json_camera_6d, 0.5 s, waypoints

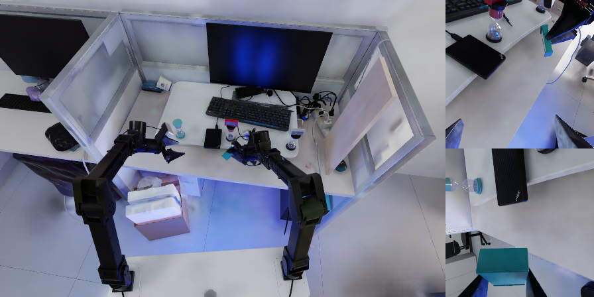R 35 23 1021, -71 1 70, 59 55 59, 33. L -187 -1 987, 83 7 56, 43 56 -71, 82. Camera 989, 0 -57 -82
{"right": {"position": [0.035, 0.023, 1.021], "rotation": [0.382, -0.832, 0.401, 0.590, 0.554, 0.587], "gripper": 0.033}, "left": {"position": [-0.187, -0.001, 0.987], "rotation": [0.358, -0.827, -0.434, 0.432, 0.559, -0.708], "gripper": 0.082}}

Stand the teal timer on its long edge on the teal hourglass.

{"right": {"position": [-0.002, 0.014, 1.018], "rotation": [0.178, -0.977, 0.116, 0.604, 0.201, 0.771], "gripper": 0.018}, "left": {"position": [-0.187, -0.001, 0.987], "rotation": [0.358, -0.826, -0.434, 0.432, 0.559, -0.707], "gripper": 0.082}}
